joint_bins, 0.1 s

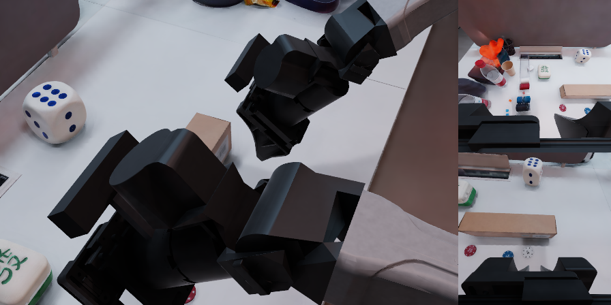R joints 41 101 75 -33 24 32, 341 -71 99, 62 0 -78, 3 -100 3, 24. L joints 1 74 77 -45 0 0, 338 308 253, 74 2 -67, 2 -100 0, 74. Camera 125 545 779, 29 -63 -73, -91 -41 0

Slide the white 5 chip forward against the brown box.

129 133 127 133 128 129 84 128 128 128 128 128 128 254
